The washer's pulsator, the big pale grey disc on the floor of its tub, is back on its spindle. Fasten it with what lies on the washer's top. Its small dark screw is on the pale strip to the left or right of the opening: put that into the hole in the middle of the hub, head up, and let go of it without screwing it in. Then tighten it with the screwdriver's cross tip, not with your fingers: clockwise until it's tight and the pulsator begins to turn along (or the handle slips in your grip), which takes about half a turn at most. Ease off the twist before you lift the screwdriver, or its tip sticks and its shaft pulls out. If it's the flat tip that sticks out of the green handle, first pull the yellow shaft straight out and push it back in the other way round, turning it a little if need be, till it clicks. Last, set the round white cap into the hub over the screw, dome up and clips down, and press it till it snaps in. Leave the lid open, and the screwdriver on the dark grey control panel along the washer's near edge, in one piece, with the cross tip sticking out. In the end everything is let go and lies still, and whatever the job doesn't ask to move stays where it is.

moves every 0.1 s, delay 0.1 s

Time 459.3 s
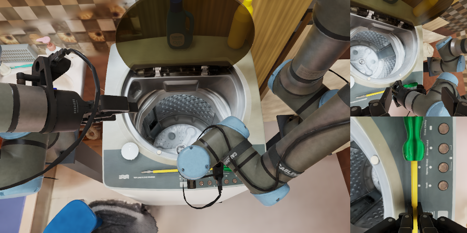C566 R509711292504599512504512401019 L471619306563571530576435495078

R500500501500500500512
hold
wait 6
R500494499
R500488498
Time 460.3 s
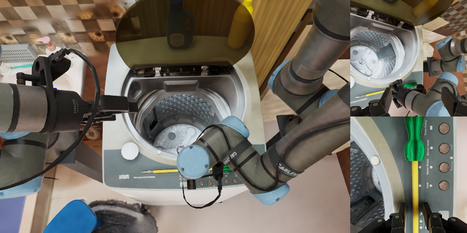C566 R509711292504599512504512401032 L471619306563571530576435495078

R500483497
R500487497
R500493498
R500498499
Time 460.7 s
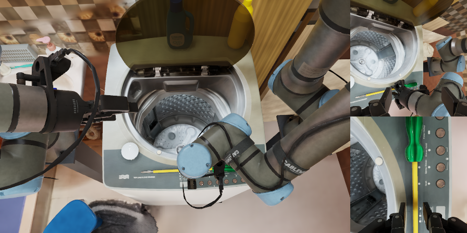C566 R509706292504599512504512401032 L471619306563571530576435495078

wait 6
R499499500499501500500
R498496501499504501500
R497491504498508502500
R496486507496513503500
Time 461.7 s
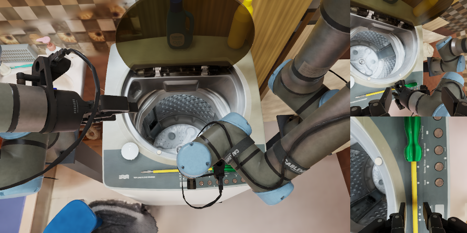C566 R509705292504599511499511401032 L471619306563571530576435495078

R496482510495518503500
R495478512493522504500
R495473514493526504500
R494469516491529505500
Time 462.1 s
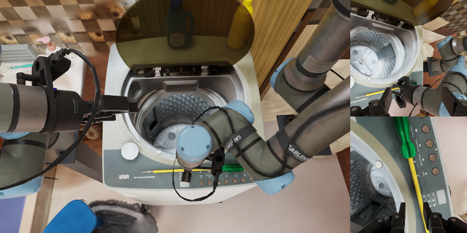C566 R507697295501600502473502404032 L471619306563571530576435495078

R496466519491532504500
R496463521489534505500
R497460523488536504500
R498457525487537504500
